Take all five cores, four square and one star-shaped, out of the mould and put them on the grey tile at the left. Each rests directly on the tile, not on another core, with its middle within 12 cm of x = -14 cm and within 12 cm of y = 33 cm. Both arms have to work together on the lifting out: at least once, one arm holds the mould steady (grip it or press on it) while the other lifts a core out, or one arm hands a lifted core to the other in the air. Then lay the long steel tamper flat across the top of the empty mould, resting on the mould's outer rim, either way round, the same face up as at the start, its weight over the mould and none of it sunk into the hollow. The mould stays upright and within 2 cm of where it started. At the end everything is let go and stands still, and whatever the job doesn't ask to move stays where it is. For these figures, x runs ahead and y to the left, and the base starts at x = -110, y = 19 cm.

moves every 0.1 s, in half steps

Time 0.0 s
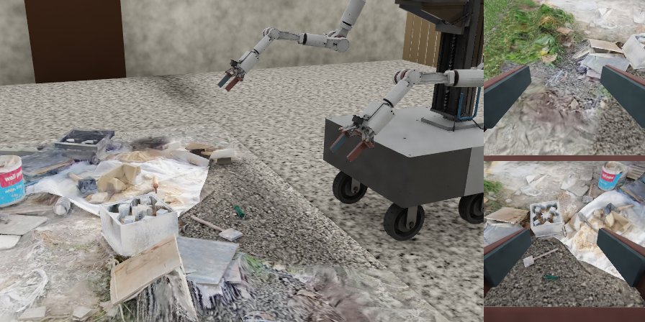C520 R477612785430566472464502593078e611572844 L566623604431566471460500592079e704574657 E500552

B505501498
L500500504 B510503492
L502500505 B514504488
L500500504 B518505486
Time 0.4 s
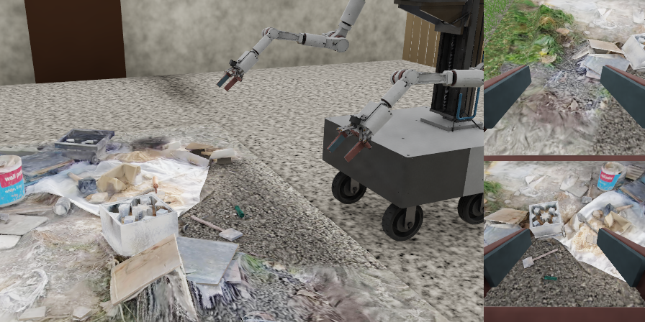C520 R475612786430566473465502594078e610572844 L563623604431566471461500592079e701574655 E500552

B519505485
B519505484
B519506484
B519506484
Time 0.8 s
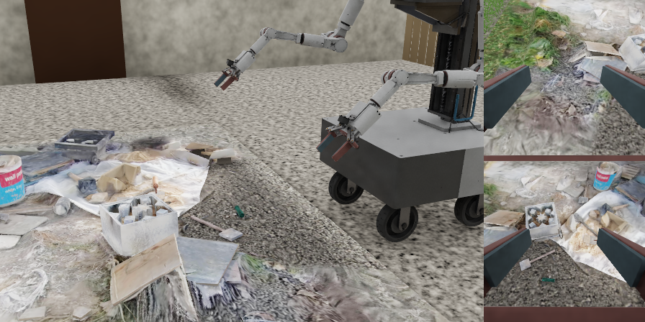C520 R472612789429566475468502595078e609572843 L554623605430566473464500593079e694574652 E500552

B519506484
B519506484
B519506484
B519506483
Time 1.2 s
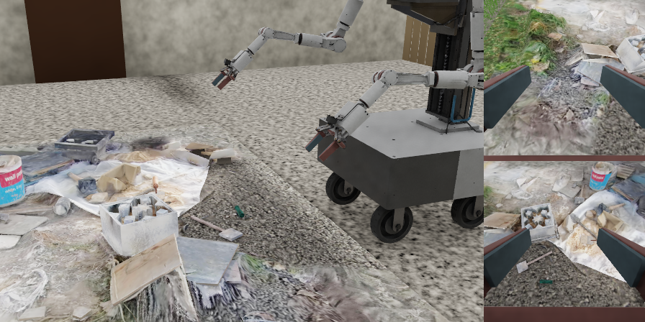C520 R469612792429566477470502596078e607572842 L545623606429566475467500594079e687574649 E500552

B519506483
B519506483
B519506484
B519506484
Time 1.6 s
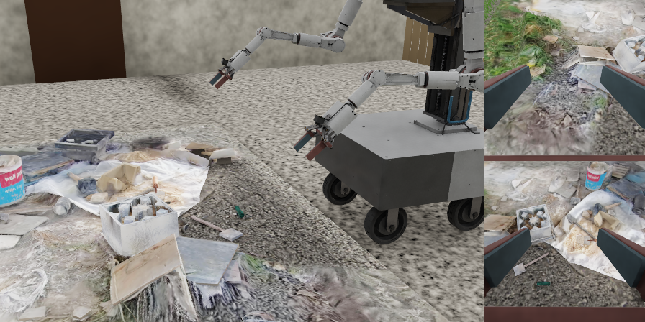C520 R466612796428566479473502596078e606572842 L537623607429566478470500595079e679574645 E500552

B519506484
B519506483
B519506483
B520506483
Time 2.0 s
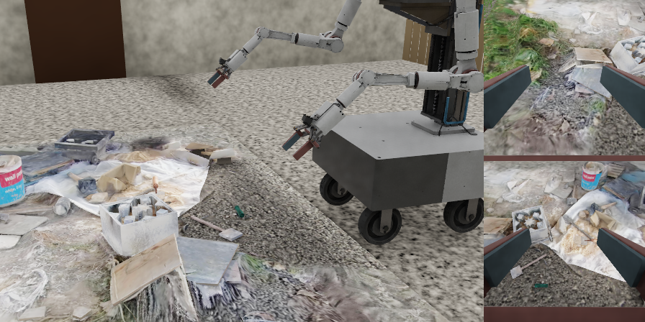C520 R463612800427566481476502597078e604572841 L528623609428566480473500596079e672574643 E500552

B520506484
B520506484
B519506484
B519505484
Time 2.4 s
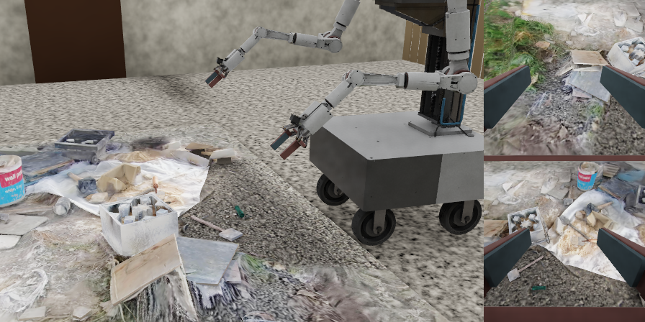C520 R460612803427566484479502598078e603572840 L519623610427566482476500597079e664574640 E500552

B519505483
B519505484
B519506484
B519506484
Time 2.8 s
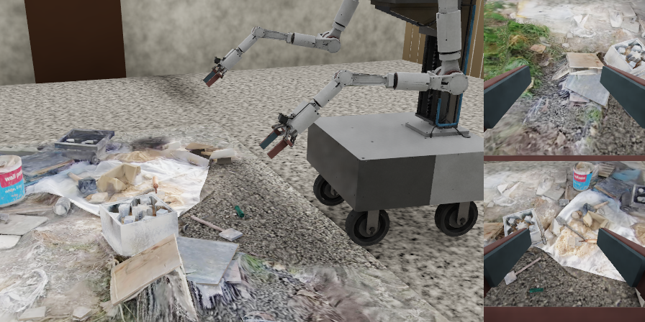C520 R458612807426566486482502598078e601572840 L511623613427566484479500598079e656574638 E500552

B519506484
B519506483
B519506483
B519506483
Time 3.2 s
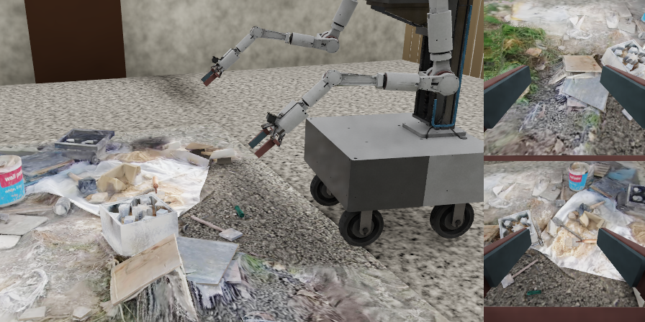C520 R455612811426566488486502599078e599572839 L502623615426566487482500598079e648574636 E500552

B519506484
B519506484
B519506484
B519506483
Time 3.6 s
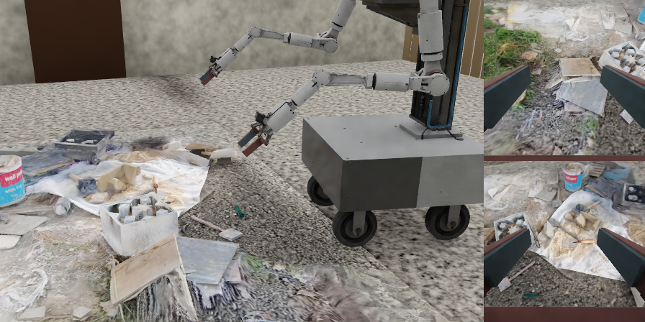C520 R453612815425566490489502599078e598572839 L494623617426566489485500599079e641574634 E500552

B519506483
B519506484
B519506484
B519506484
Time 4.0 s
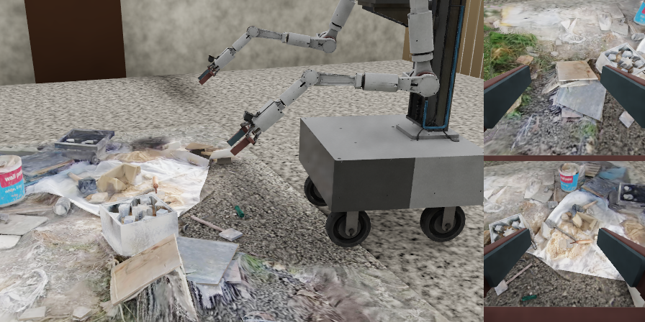C520 R451612819425566493492502600078e596572838 L485623620426566491488500599079e633574632 E500552

B519506484
B519506484
B519506483
B519506483
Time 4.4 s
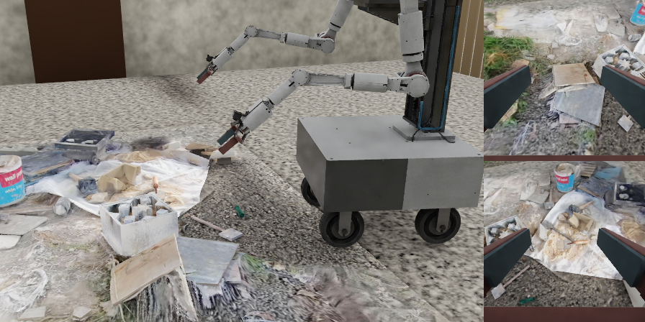C520 R448612823425566495495502600078e595572838 L477623623425566493491500600079e625574630 E500552

B519505483
B519505484
B519505484
B519504484
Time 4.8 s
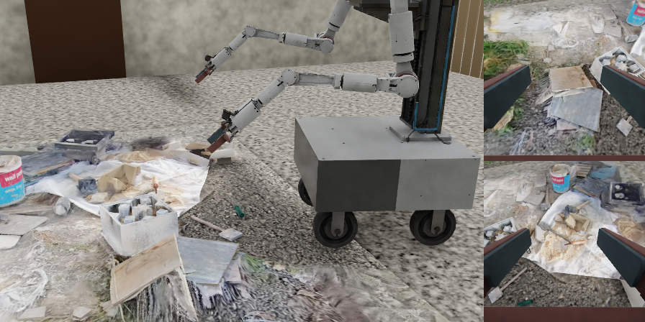C520 R447612827425566497498502600078e593572837 L469623626425566496494500600079e617574629 E500552

B519504484
B519504483
B519504483
B520504484
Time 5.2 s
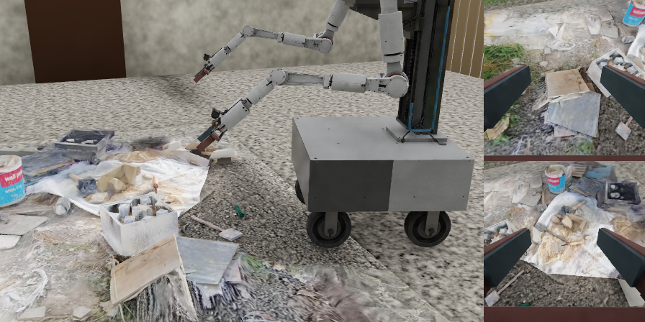C520 R445612831425566500501502600078e592572837 L461623630425566498497500600079e609574628 E500552

B520504484
B520504484
B520504484
B520504484
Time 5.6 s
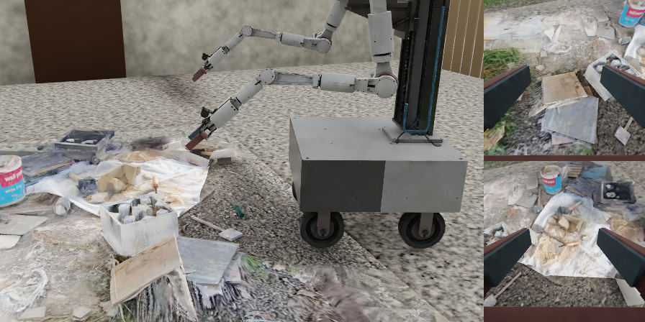C520 R443612835425566502504502600078e590572836 L453623634425566500500500600079e601574627 E500552

B520504483
B520504483
B519504483
B519504484
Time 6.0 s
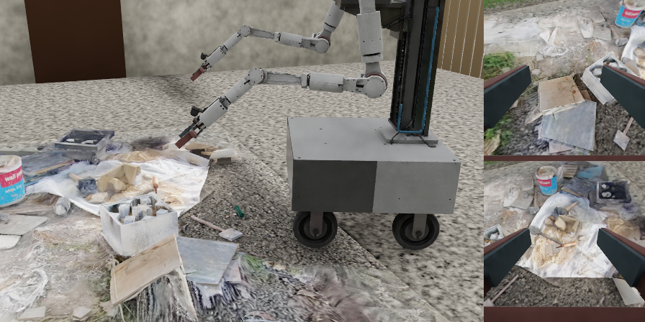C520 R442612839425566504507502600078e588572836 L445623638425566503503500600079e593574627 E500552

B519504484
B520504484
B520504484
B520504483
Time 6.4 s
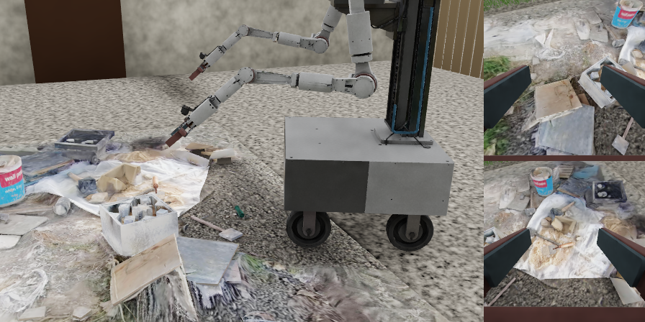C520 R440612844425566507510502599078e587572836 L438623642425566505506500600079e585574626 E500552

B520504483
B520503483
B520504484
B520504484
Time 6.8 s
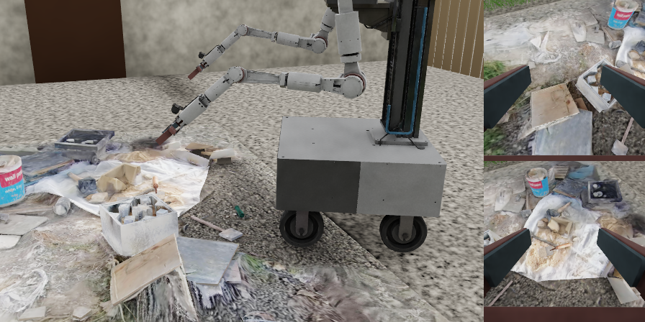C520 R439612848425566509513502599078e585572836 L430623647425566507509500600079e576574627 E500552

B519504484
B519504484
B519504484
B520504484
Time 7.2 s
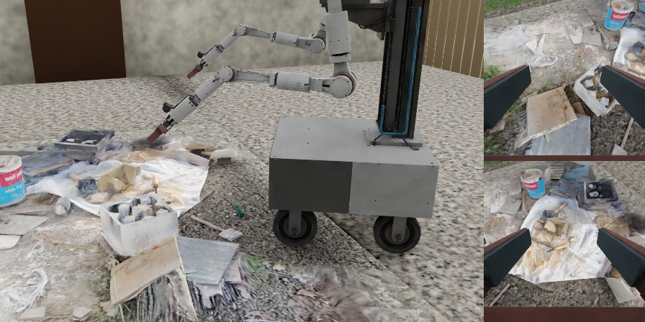C520 R438612853426566511516502599078e584572836 L423623652426566510512500599079e568574627 E500552

B520504484
B520504483
B520504483
B520504483
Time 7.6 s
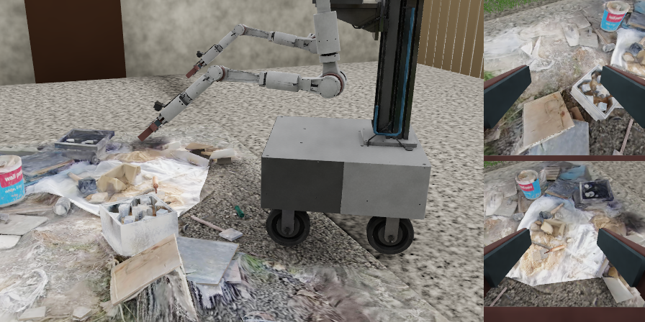C520 R436612857426566513519502598078e582572836 L415623657426566512516500599079e560574627 E500552

B520504484
B520504484
B520504484
B519504484
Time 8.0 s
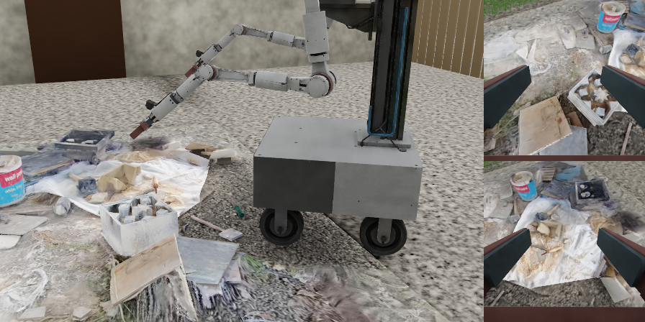C520 R435612862427566516522502597078e580572836 L408623662426566514519500598079e552574628 E500552

B519504484
B519504484
B520504484
B520504483
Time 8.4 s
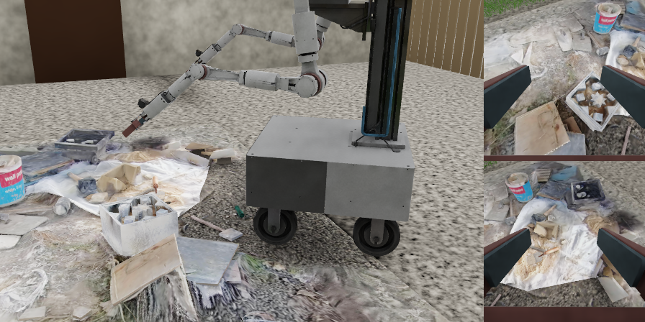C520 R435612866427566518525502597078e579572836 L401623667427566516522500598079e544574629 E500552

B520504483
B520504483
B520504483
B520505484
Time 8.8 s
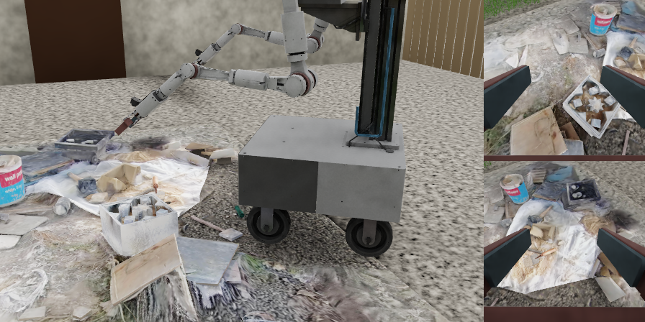C520 R434612871428566520528502596078e577572836 L395623673428566519525500597079e536574631 E500552

B520505484
B520505484
B515503488
B510502492
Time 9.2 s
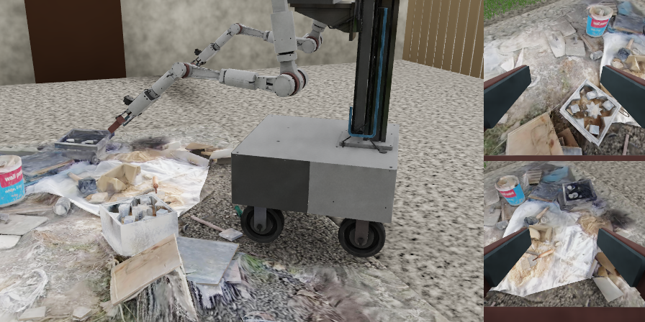C520 R434612875428566522531502595078e575572836 L388623679428566521527500596079e529574632 E500552

B505501496
hold
hold
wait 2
R493510479497496499500e495500497
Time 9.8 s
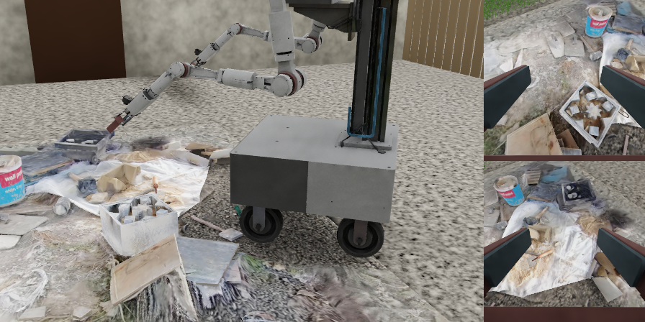C520 R434612875428566522531502595078e575572836 L388623679428566521528500596079e528574632 E500552

R481540420492484494500e484500490
R466572343484466488500e471498482
R463592275476452485500e456496474
R475596228472444484500e447494467
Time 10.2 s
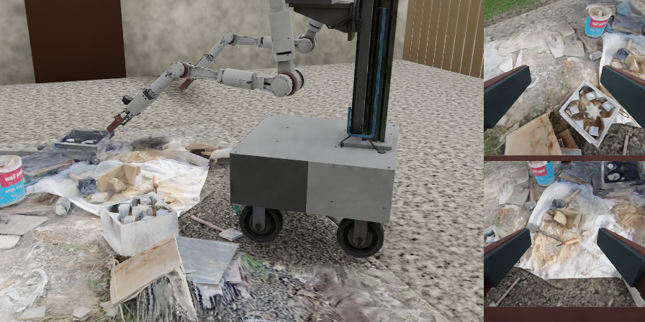C520 R428628839433574493505513599078e569571832 L388623680428566521528500596079e528574632 E500552

R496592203470440485500e441492462
R519580204472438484500e439488461
R539566226474440485500e437484462
R551550263475446489500e440482463
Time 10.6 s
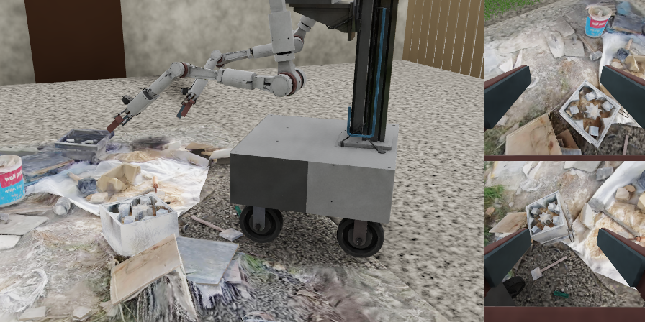C520 R434644779453574451465535587078e557569824 L388623680428566521528500596079e528574632 E500552

R557540307478454490500e447482467
R552530355485464492500e457484472
R539520401491476497500e468488479
R524510444495486497500e483492487
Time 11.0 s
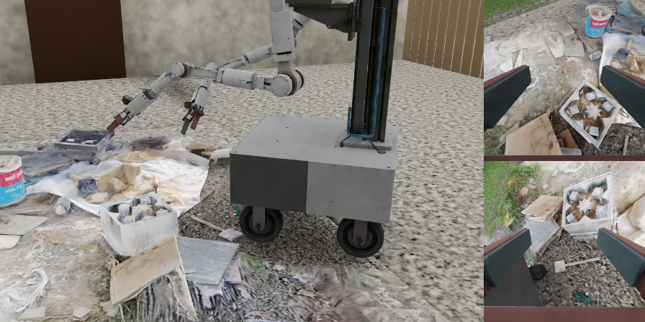C520 R444650751470570435448545572078e549566819 L388623680428566521528500596079e528574632 E500552

R511504482497494499500e492496494
R499500498
hold
hold
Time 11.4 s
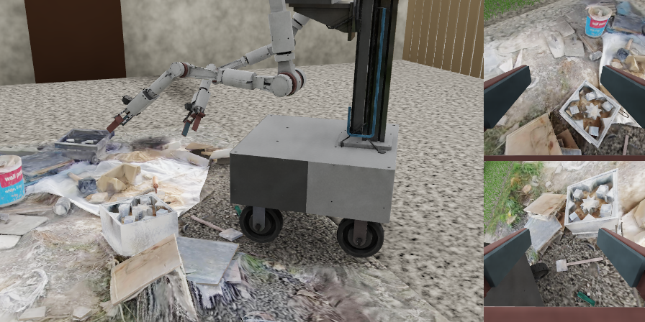C520 R444651750472569434447546571078e548566818 L388623680428566521528500596079e528574632 E500552

hold
R491508499500500500460 L502510506499502496500
R483516499500500500460 L504520513498502494500
R480518496500500500460 L503522516496504493500
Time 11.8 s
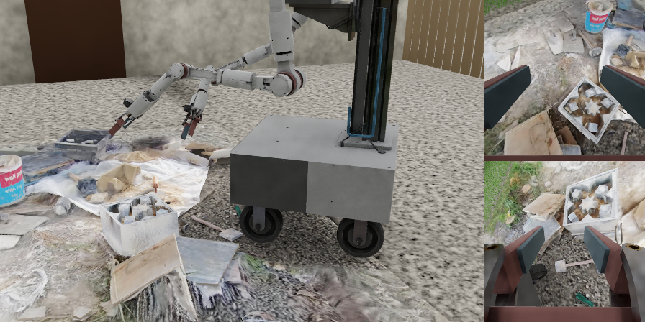C520 R442653750472569434447546571043e544564817 L389626681431569521529500596079e527574633 E500552

R480520496500500500460 L503520516496504493500
R480518496500500500466 L502520518498504492500
R479518499500500500479 L503522516498502492500
R478518497 L503520516496502493500
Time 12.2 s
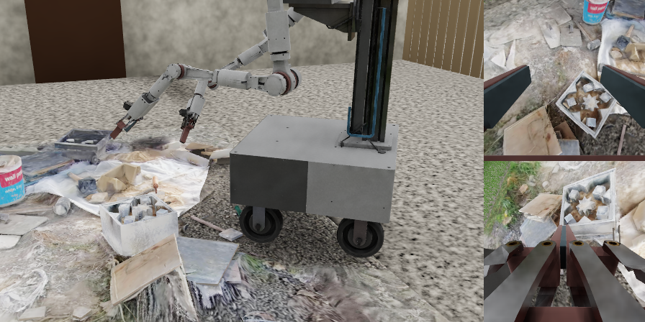C520 R438657749472569434446546571000e536559814 L390631684435573521531500595079e523574634 E500552

R480516498 L503518516496504495500
R480514496 L501518516498504494500
R480516496 L502522514498502492500
R477516495 L503520516498504492500
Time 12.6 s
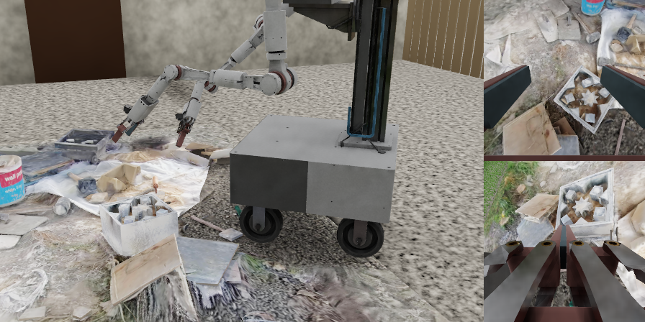C520 R434661749471569434446545571000e525551810 L391635687440577520533501594079e520575636 E500552

R477514495 L504520518498504492500
R476522497 L501524516496504493500
R480524498 L501524516496504493500
R480522498 L502524518498504494500
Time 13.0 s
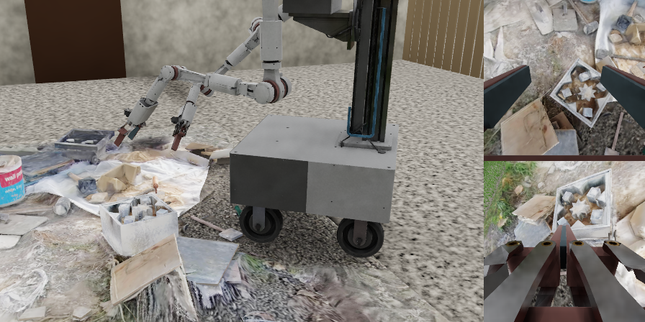C520 R429665748471569434446546571000e521555809 L392640691445581520536501593079e515582637 E500552

R480520498 L501520516498502494500
R480522498 L502522514498502494500
R480522498 L501522516496504495500
R479522499 L504524518496504493500
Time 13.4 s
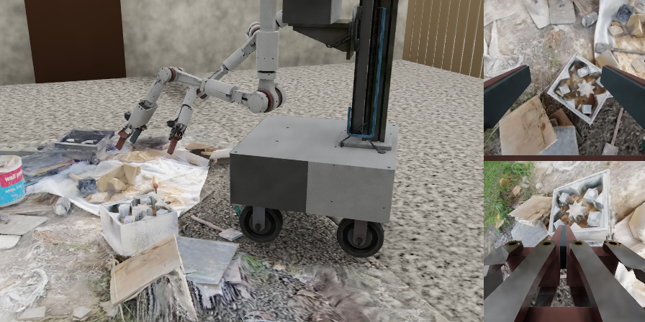C520 R425669748471569434446546571000e518560808 L393644693449584519538502593079e510589639 E500552

R479522499 L502524518498504492500
R479522499 L502524518498504492500
R480524498 L502524518498502492500
R480524498 L502522518498502494500
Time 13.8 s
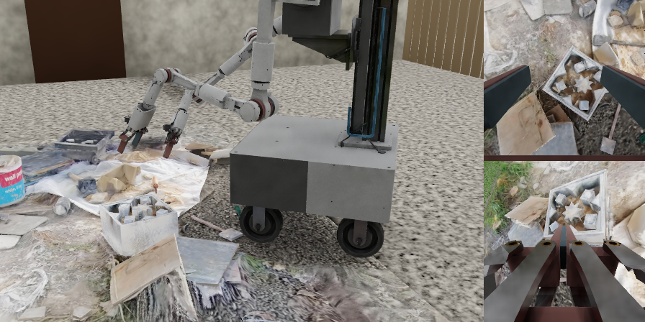C520 R421673748471569434446546571000e515566808 L394649697455587518540502592079e505597642 E500552

R480520498 L501520516498504494500
R480520498 L501522516496504495500
R480522498 L501522516496502495500
R480524498 L504524518498504492500
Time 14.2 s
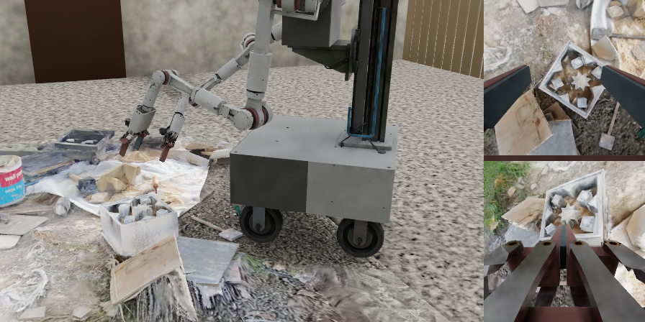C520 R417677747471569434446546571000e512572807 L395653700460590517542502591079e500605646 E500552

R479524499 L502524518498504492500
R479524499 L499524517498504494500
R479522499 L502524518498504494500
R479522499 L503524516496502493500
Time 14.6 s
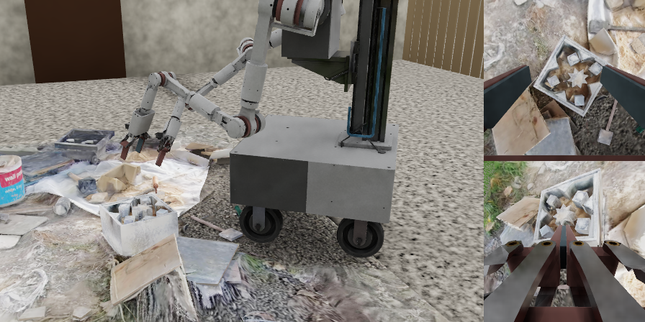C520 R413681747471569434446545571000e509577807 L395658703465592516545501590079e494612649 E500552

R480520498 L501520516498502494500
R483520499 L501518516498504494500
R483518499 L502520514498502494500
R485516499 L500516513499502496500
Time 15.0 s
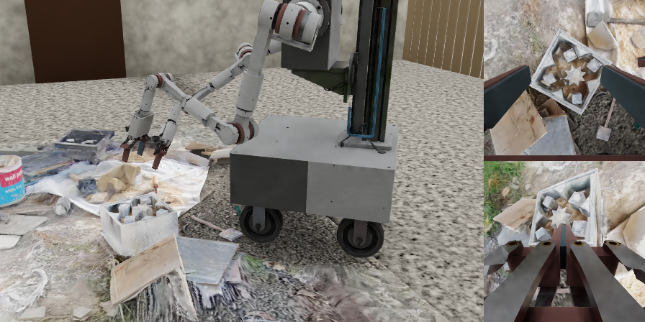C520 R409684747471569434446546571000e507583807 L396661706469594515546501589079e489619653 E500552

R487516498 L499516511499502496500
R489514499 L501514510499502496500
R490512501 L501512510
R491512499 L501510508497502497500
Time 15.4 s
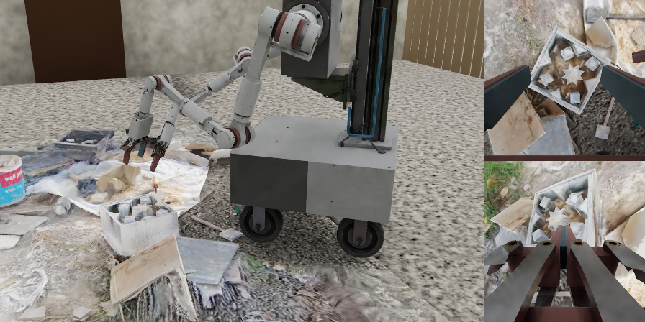C520 R407686746471569434446546571000e505587807 L396664708472595514547500588079e486623655 E500552

R491510499 L500510506
R493508498 L498508507
R494508500 L502510506499502498500
R494508500 L502508506
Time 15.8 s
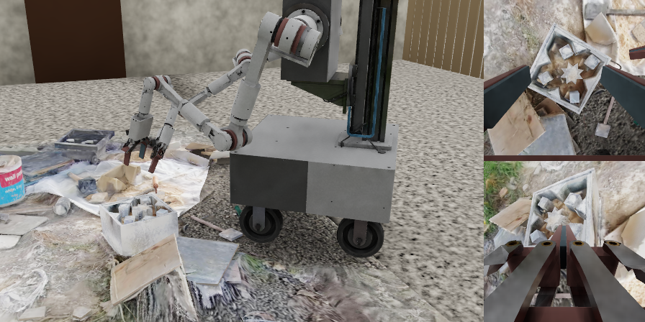C520 R405688746471569434446546571000e505590806 L397666709474596514548501588079e484626657 E500552

R492510501 L500508506499500498500
R494510500 L500508506499500496500
R494508500 L500508506e482510497
R493508498 L502508506499502498500e482514495
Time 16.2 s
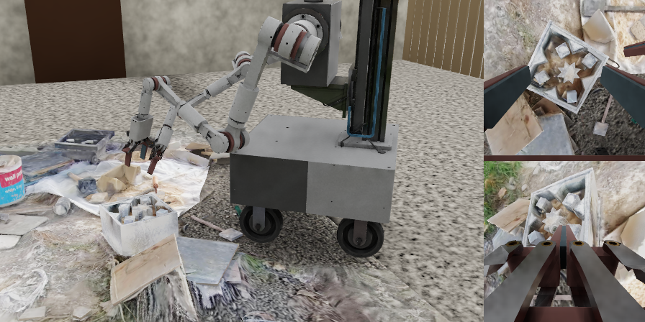C520 R404689746471569434446546571000e504592806 L397667711476596513549500587079e481628658 E500552

R491510499 L499510504
R494510500 L499508504499502498500
R494508500 L502508506
R496506499 L499506504499500498500
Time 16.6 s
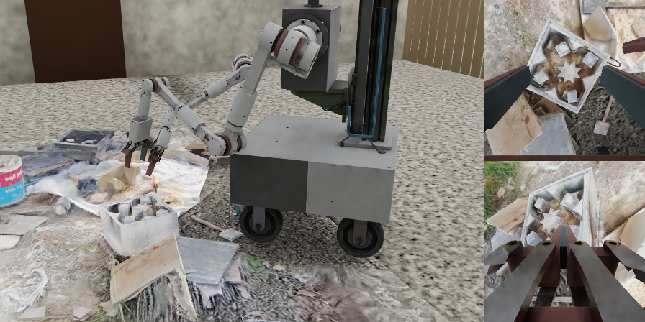C520 R403691746471569434446546571000e503595806 L397669712478597513550500587079e479630658 E500552

R498504501 L499504503e492504501
hold
hold
hold
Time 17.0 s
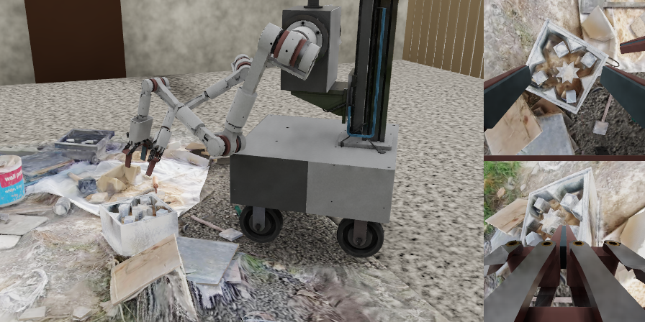C520 R403691746471569434446546571000e503595806 L397669712478597513550499587079e478631659 E500552

hold
R499506503502502499500e502502499
R497516511506504498500e504510501
R497528522512506498500e509520501
R493542532518508498500e516530503
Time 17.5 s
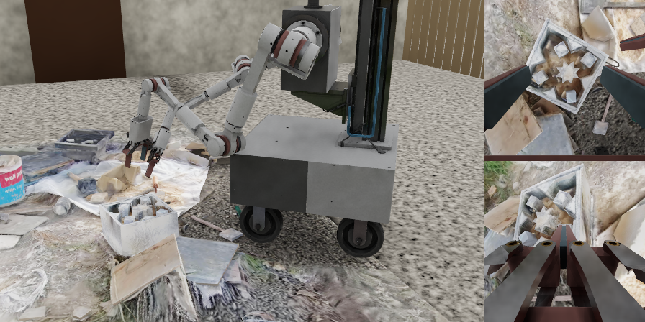C520 R401694749470573439449542576000e504598806 L397669712478597513550500587079e478631659 E500552

R493550536523510501500e520536504
R491550539526512502500e525540505
R491546539527514506500e529544505
R490542533528514510500e534550508
